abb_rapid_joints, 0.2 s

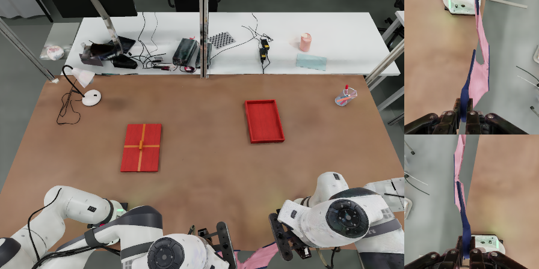R joints 92 -49 12 -132 13 83 0, -128 -270 473, -7 -2 -100, 98 19 -7, 12. L joints -18 -48 -63 -108 -46 99 1, -170 -14 470, -1 -31 -95, -98 -20 7, 12. Camera -145 21 1271, 45 0 -89, -1 -100 0
T_ROB_R: MoveAbsJ [91.6,-49.1,11.6,-132.1,13.2,83.2,0.1], vmax, fine, tool0;
T_ROB_R: g_MoveTo 11.7;
T_ROB_L: MoveAbsJ [-18.1,-48.3,-63.4,-107.7,-46.3,99.2,1.4], vmax, fine, tool0;
T_ROB_L: g_MoveTo 11.7;

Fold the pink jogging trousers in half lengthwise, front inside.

T_ROB_R: MoveAbsJ [89.5,-52.5,4.3,-145.7,12.6,92.0,-9.3], vmax, fine, tool0;
T_ROB_R: g_MoveTo 0.0;
T_ROB_L: MoveAbsJ [-22.2,-48.7,-61.3,-124.0,-52.5,109.1,11.1], vmax, fine, tool0;
T_ROB_L: g_MoveTo 0.0;
